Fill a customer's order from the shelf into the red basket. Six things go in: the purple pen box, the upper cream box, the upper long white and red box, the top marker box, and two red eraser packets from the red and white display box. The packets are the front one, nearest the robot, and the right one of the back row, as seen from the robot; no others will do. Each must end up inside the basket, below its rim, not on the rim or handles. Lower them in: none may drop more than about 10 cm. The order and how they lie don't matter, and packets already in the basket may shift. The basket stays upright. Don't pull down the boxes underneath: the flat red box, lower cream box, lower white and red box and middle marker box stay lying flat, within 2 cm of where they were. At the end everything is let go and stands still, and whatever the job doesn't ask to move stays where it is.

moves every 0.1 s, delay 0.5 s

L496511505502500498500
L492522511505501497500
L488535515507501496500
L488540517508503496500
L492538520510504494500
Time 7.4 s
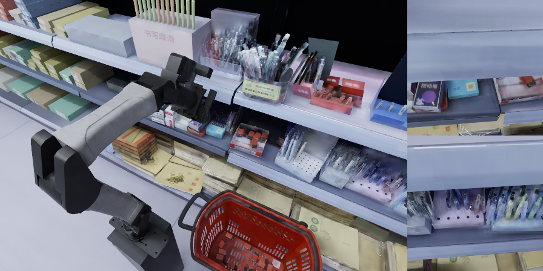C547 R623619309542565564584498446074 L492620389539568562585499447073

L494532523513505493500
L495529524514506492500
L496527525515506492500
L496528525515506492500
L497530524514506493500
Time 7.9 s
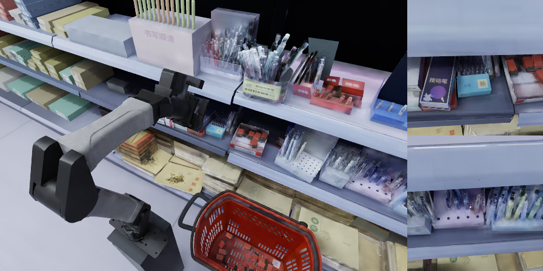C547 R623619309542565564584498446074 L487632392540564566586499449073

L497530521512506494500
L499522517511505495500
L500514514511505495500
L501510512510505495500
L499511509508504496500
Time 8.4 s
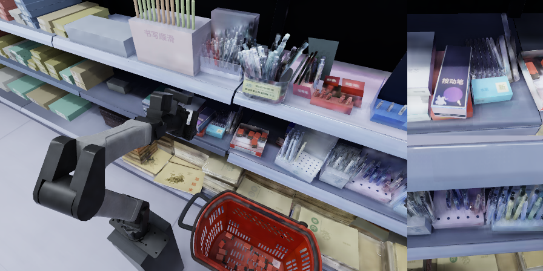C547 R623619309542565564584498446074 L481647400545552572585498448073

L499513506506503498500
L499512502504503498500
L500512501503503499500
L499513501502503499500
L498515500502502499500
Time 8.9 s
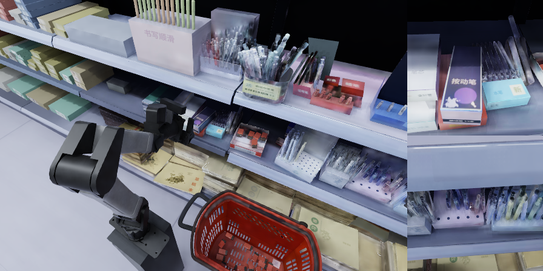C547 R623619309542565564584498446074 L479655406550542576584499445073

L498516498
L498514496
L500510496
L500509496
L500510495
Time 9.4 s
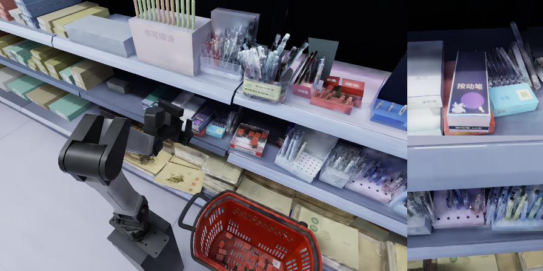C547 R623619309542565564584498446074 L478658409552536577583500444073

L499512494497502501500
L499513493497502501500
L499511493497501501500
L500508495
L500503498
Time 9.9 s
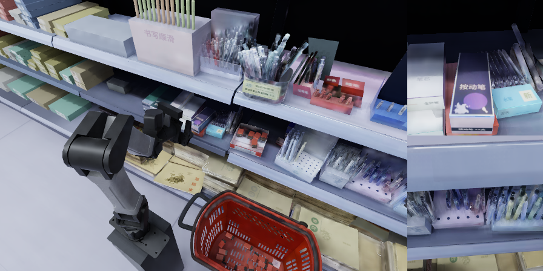C547 R623619309542565564584498446074 L478658410553533578583501444073

hold
hold
L508502509
L515503518
L519501527
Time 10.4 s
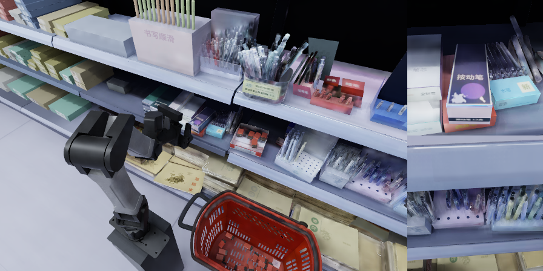C547 R623618309542565564584498446074 L478661409553535577582500443073

L521493534503499499500
L517488534505498498500
L514488531504497498500
L512491526503497498500
L512491523502497499500
L508492517502497499500
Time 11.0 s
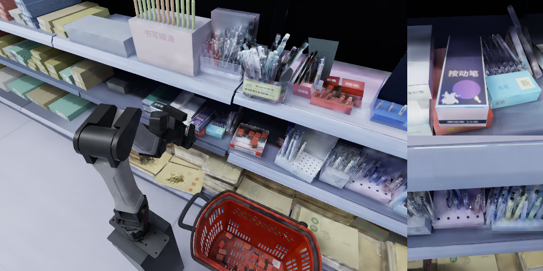C547 R623618309542565564584498446074 L482665412555539574580499441073

L504493511501497499500
L501495507500497499500
L501496506500497499500
L501496506500497499491
L501496506500497499491
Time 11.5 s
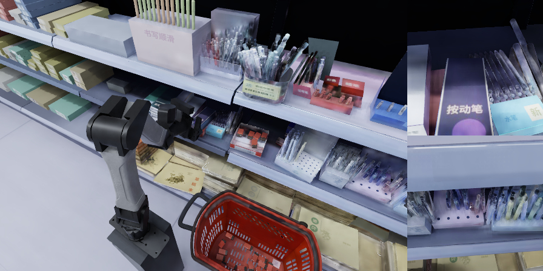C547 R623618309542565564584498446074 L487664421556536574580500440073

L501496505500498499481
L500498503500499499481
L500500500499499500481
L500501499499500500484
L500501499499500500491
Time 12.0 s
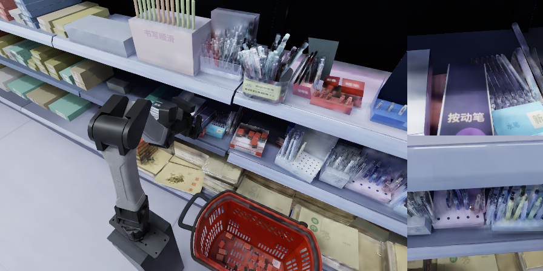C547 R623618309542565564584498446074 L488663422555536575581500441063

L500501499499500500486
L500501499500500500491
L500501499500500500491
L498496498500500500491
L496491497
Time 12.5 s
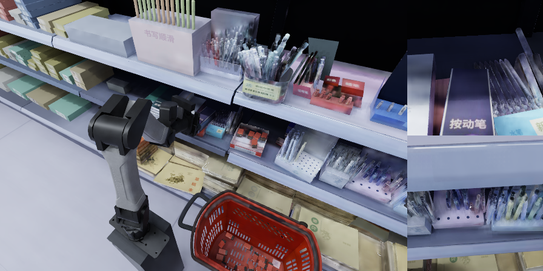C547 R623618309542565564584498446074 L488662423554535576582500442043

L495485495
L494479493
L496481495
L496483499
L497485502504500500490
L498485503504500499490
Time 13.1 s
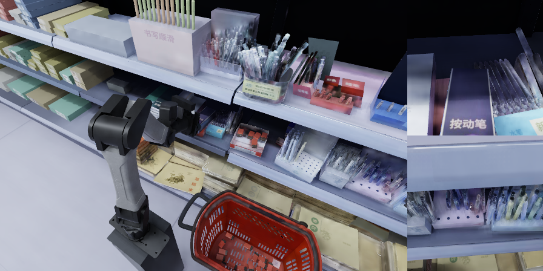C547 R623618309542565564584498446074 L488662423554535576582499442043

L498484503505500499490
L498484503505500499490
L498485504505500499490
L499487504504500499490
L500492503503500499490
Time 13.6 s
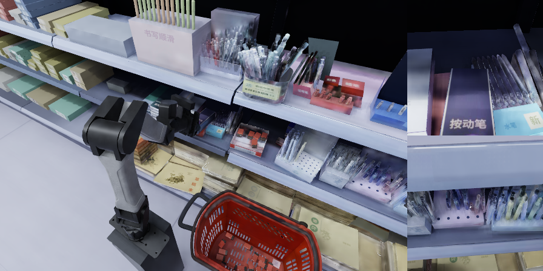C547 R623618309542565564584498446074 L487661421554539575582498442043

L501495502
L502496502
L502496502
L501497502
L501497502
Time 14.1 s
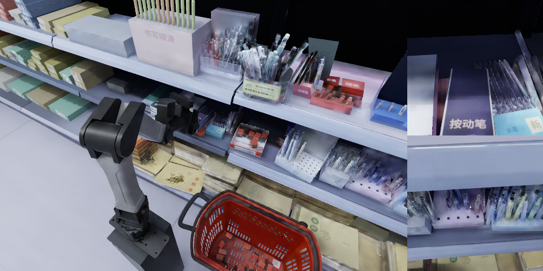C547 R623618309542565564584498446074 L486658421553537576582499443043

L502497501
L501498501
hold
hold
hold
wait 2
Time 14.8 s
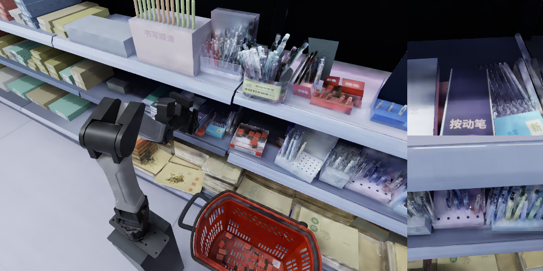C547 R623618309542565564584498446074 L486658421553536577582499443043

L493499488
L485497477500501501490
L480497463499503501490
L479500456498505502490
L482506452496507502490
L489513461494506503490
L495519458492510503490
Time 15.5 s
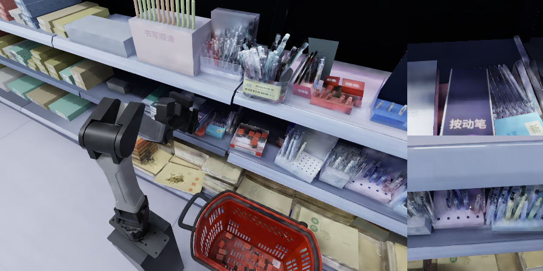C547 R623618309542565564584498446074 L486656420554535577582499443043

L499521454492513504490
L499522445491515504490
L500521456491512503490
L505522455491514503490
L508525452490517504490
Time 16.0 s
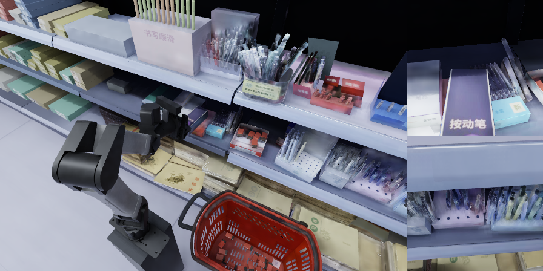C547 R623618309542565564584498446074 L479650408557530576580503440043

L508527448490517504490
L509526445490519505490
L510527444490520505490
L510528446489519505490
L512532444489519506490
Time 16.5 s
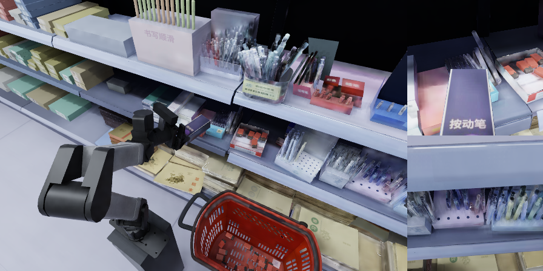C547 R623618309542565564584498446074 L479650395567532567570504429043

L514536442488520507490
L513536445488519507490
L514539448488518508490
L514541450489517510490
L514541453490516510490
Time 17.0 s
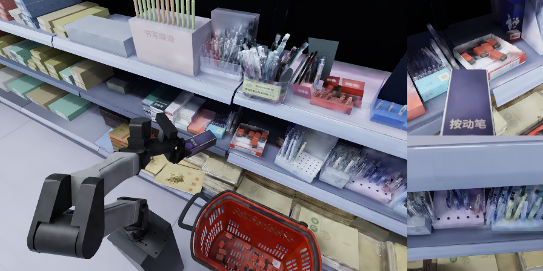C547 R623618309542565564584498446074 L482652380578535552554507416043

L512544459492513513490
L511546466494511514490
L511548470495510515490
L511548477497508515490
L512546483499506515490
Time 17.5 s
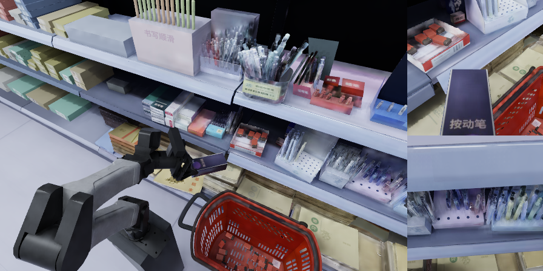C547 R623618309542565564584498446074 L490659364585543530530506405043

L514544487501505515490
L509532494502502511490
L510531497502501510490
L513532498503502510490
L517539494502504512490
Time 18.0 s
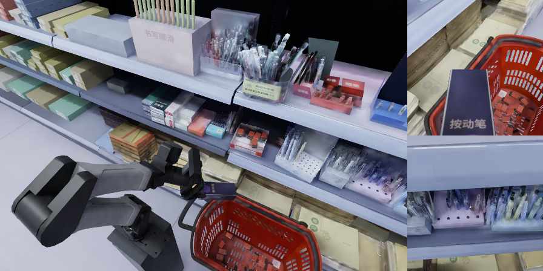C547 R623618309542565564584498446074 L498674350582557508508502400043

L514529495502503509490
L515528499503502508490
L517530500504502508490
L518539496503504511490
L510532494502502510490
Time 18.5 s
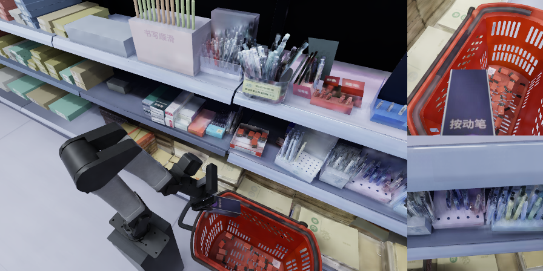C547 R623618309542565564584498446074 L504688344573569499497502400043

L507533495502502510490
L507536495501502510490
L509545492501503512490
L502537492500502511490
L500537493500502510490
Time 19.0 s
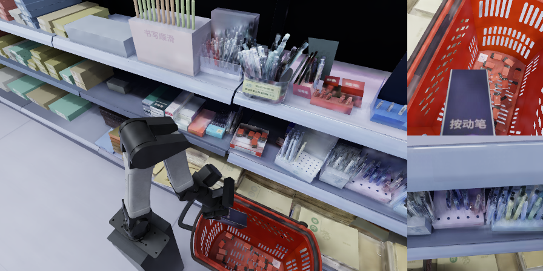C547 R623618309542565564584498446074 L512700341565576494487503401043

L500540494501502510490
L502548493501503512490
L496539491501503511490
L494539492500502511490
L493543494500502511490
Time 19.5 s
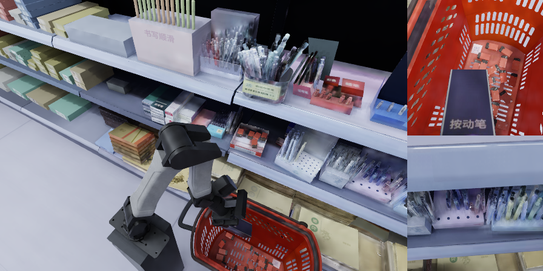C547 R623618309542565564584498446074 L520712339558581491480503402043

L494552494500502512490
L488543493500502511490
L485542492500502511490
L486544494500502510490
L490552495501502510490
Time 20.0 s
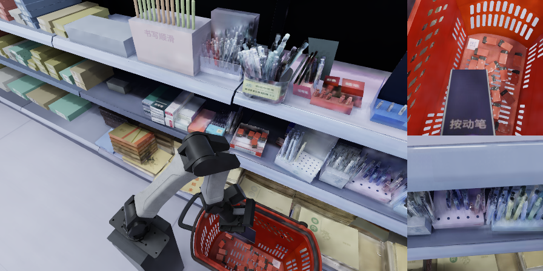C547 R623618309542565564584498446074 L526725338553584489476503403043

L485543494501502510490
L482543494501501510490
L483544495500501509490
L485548497500501509490
L481544496500501509490
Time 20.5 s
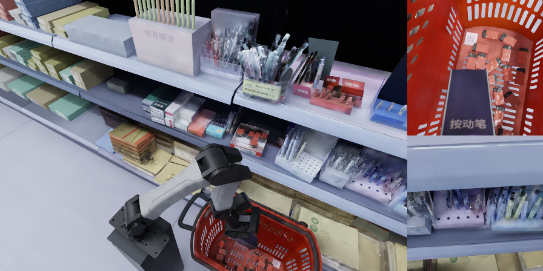C547 R623618309542565564584498446074 L531739337549586488473502404043

L478538495500501509490
L477533495500500509490
L478531496500500508490
L477528495500500508490
L476526495500500509490
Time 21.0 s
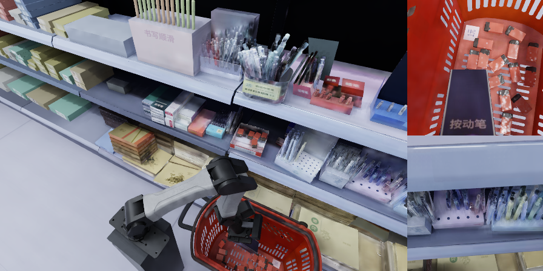C547 R623618309542565564584498446074 L534753337548587487472502404043

L475524495500500509490
L476523495500500508490
L474523495500500509490
L473524495500500509490
L473521495500500509490
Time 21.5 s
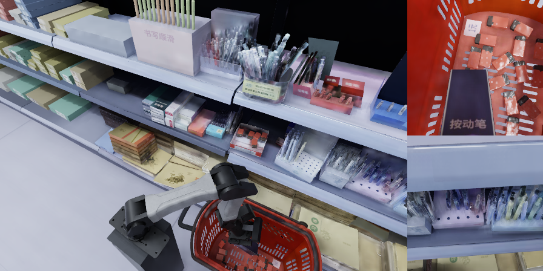C547 R623618309542565564584498446074 L536761338547587487472502404043

L473518495500500509490
L472516494500500509490
L473515495500500509490
L472515495500500509490
L472515494500500509490
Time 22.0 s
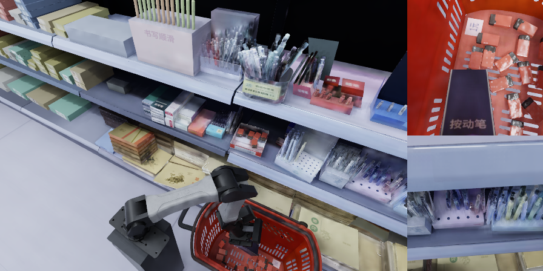C547 R623618309542565564584498446073 L537765338548587488472502404043

L474514494500500509490
L479510495500500507490
L488504497500501504490
L496500498
hold
L503498500
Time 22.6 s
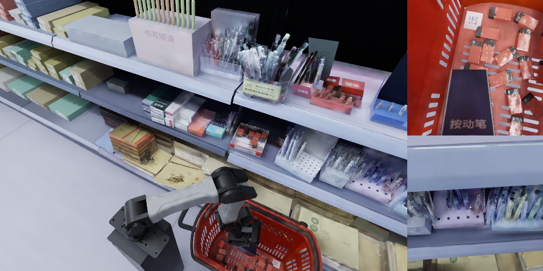C547 R623618309542565564584498446073 L534767338545588488472501404043

L503498500
L503498501
L503498501
L503498501
L503498501
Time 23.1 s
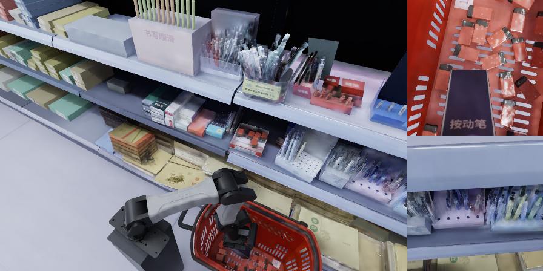C547 R623618309542565564584498446073 L529769337540591488471500404043

L504498501
L504498501
L504498501
L504498501500500499526
L504498501500500499526
L504499501500500499519
L503499501
L503499501
L503499501
L502499500
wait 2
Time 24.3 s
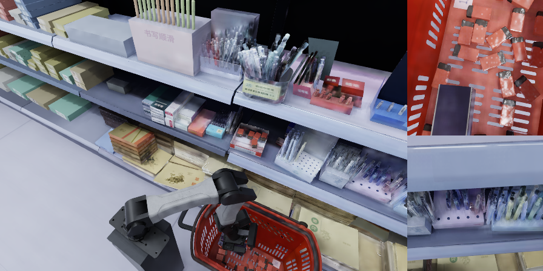C547 R623618309542565564584498446073 L529769337540591488471500404068

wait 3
L499485499499498498500
L498470498498496495500
L499448498498494491491
L502435498497492487491
L505429501498489485481
L509427504498487483481
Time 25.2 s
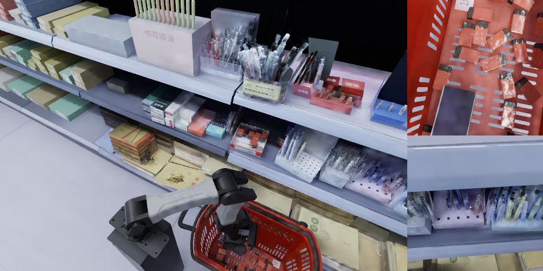C547 R623618309542565564584498446073 L529769337541590488471500404067

L510426506499485482481
L508426507499484483500
L507428509499481484500
L507428513499478484500
L506431517500476485500
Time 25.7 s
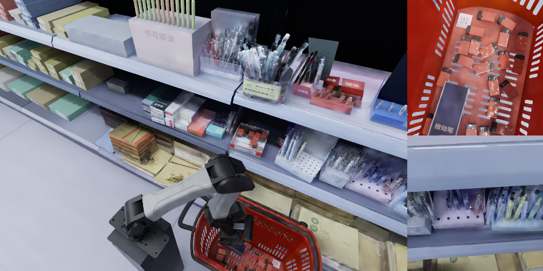C547 R623618309542565564584498446073 L525747335549586488477500403041

L504435519501474487500
L503441521501472489500
L500447521500471491500
L495456522499471494500
L491464522498471496500
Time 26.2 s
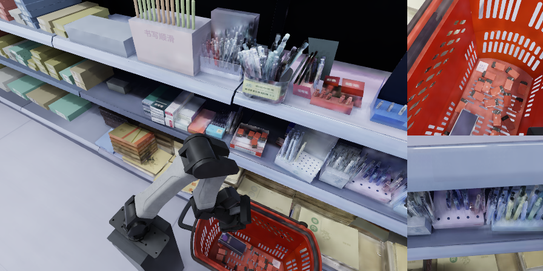C547 R623618309542565564584498446073 L528716336568573499495503400033

L488471528498470498500
L488475532498469500500
L491478539499469500500
L496477544500469499500
L498481546500471500500
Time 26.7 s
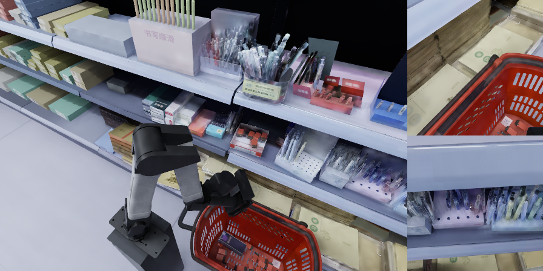C547 R623618309542565564584498446073 L534686344581554523525504403033

L496486547500473501500
L495491541499476501500
L495495541499478501500
L496499540499479502500
L498502539499480503500
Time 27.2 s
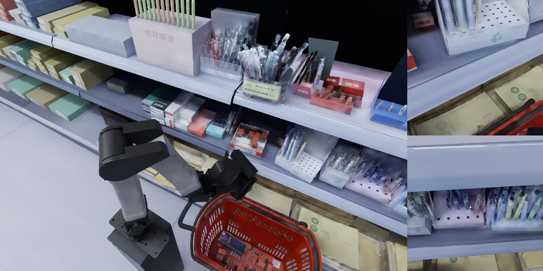C547 R623618309542565564584498446073 L536670357574545549555501416033

L496508530499484504500
L495512525498486505500
L494515522498488505500
L495515521498489505500
L495513519498490504500
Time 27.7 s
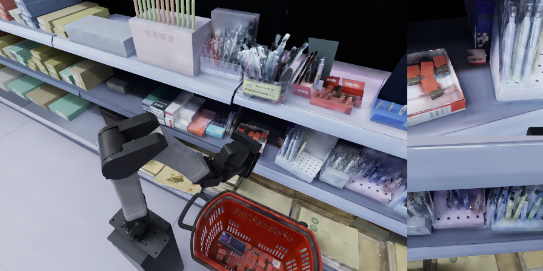C547 R623618309542565564584498446073 L539660373562539568574499433033

L495513515498491504500
L495513514498492504500
L495514513498492504500
L495515512498492504500
L495515512498492504500
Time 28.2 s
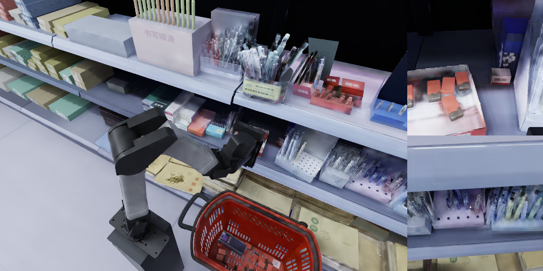C547 R623618309542565564584498446073 L540657382554538576582499443033

L495515510498493505500
L494516508498494505500
L493516506497495505500
L493517504497496505500
L493517504497496504500
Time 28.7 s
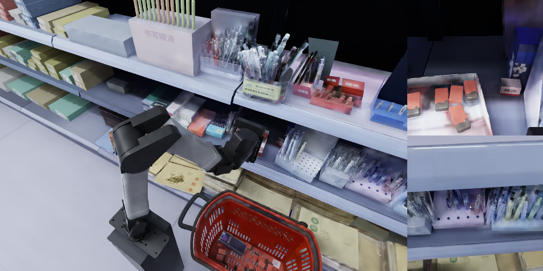C547 R623618309542565564584498446073 L541656386550537579585498447033

L494516504498496504500
L495514503498497504500
L496509502499498503500
L499502501
hold
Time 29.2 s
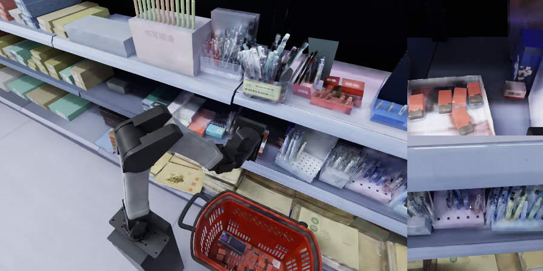C547 R623618309542565564584498446073 L541656388547537580586499449033

hold
hold
hold
hold
L505501505499497500500
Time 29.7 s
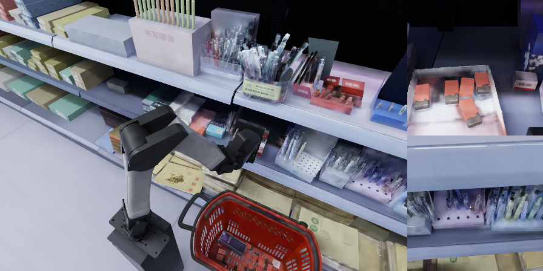C547 R623618309542565564584498446073 L539660388543540581588501452033

L510502510499494500500
L514505518498491500500
L513508523498489501500
L509513525497492502500
L505516526497494503500
L503517525497497503500
L505517523497499503500
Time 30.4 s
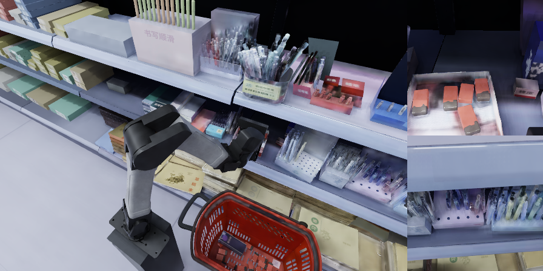C547 R623618309542565564584498446073 L542660391541540582589500455033

L507514518497500502500
L508512514497502502500
L506509506498503501500
L504506501498503501500
L502505497498503501500
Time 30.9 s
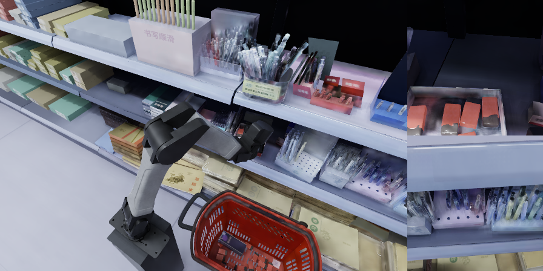C547 R623618309542565564584498446073 L547664402532542585593500464033

L502504497498503501500
L502504497499503501500
L502504497499503501500
L502508499498503501500
L502512501496502502500
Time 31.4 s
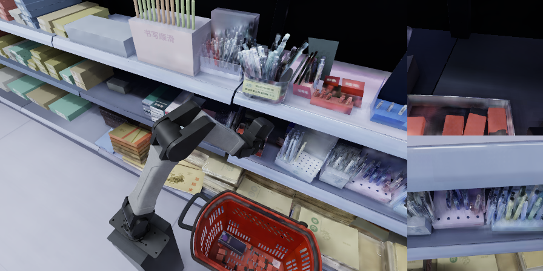C547 R623618309542565564584498446073 L548666407531543585594500466033

L502515503495501503500
L501515504495501503500
L500510502497500502500
L499506500
L500503499
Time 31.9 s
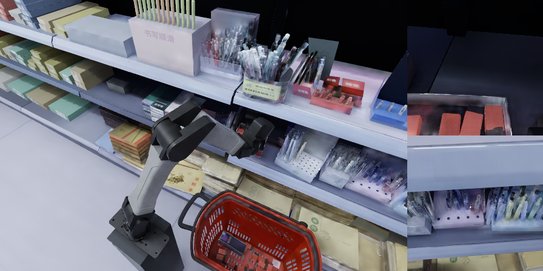C547 R623618309542565564584498446073 L549667407532544584593500464033

hold
L501500500499500499493
L501501500499500499493
L501501500499500499487
L499502499499500500487
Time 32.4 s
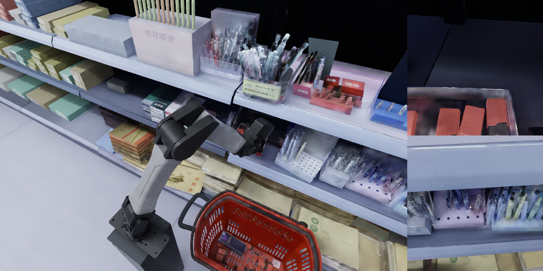C547 R623618309542565564584498446073 L549671408531549582593501463033

L499501500500500500488
L499502500500500501490
L499502499500500501491
L499502500500500501493
hold
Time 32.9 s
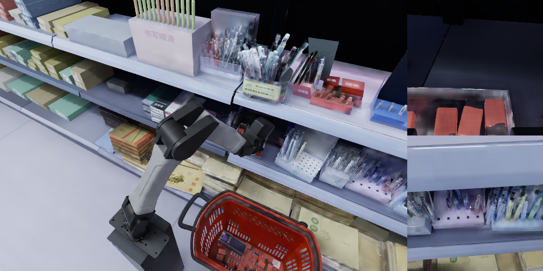C547 R623618309542565564584498446073 L550671408532549581593500463021

L499493498503500499490
L499485496507500498490
L499475495511500496490
L496466496514500495490
L493459488515500494490
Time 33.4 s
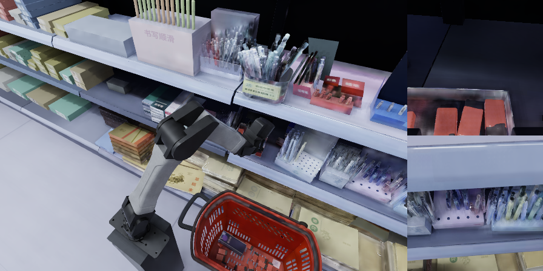C547 R623618309542565564584498446073 L550671408532549581593500463019

L493452482517499492490
L495452483516499491490
L500453487514498491490
L500458493512498491490
L498464496510497492490
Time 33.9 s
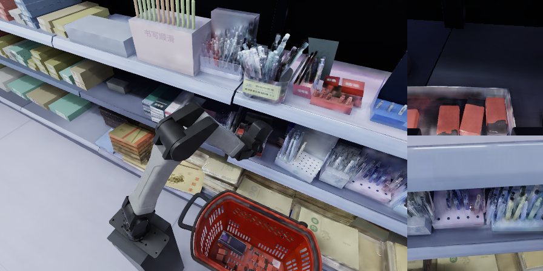C547 R623618309542565564584498446073 L548671406533544583593502463019

L495469495509498493490
L496471494508498494490
L497471492507499494490
L498471493507499494490
L499472496506499494490
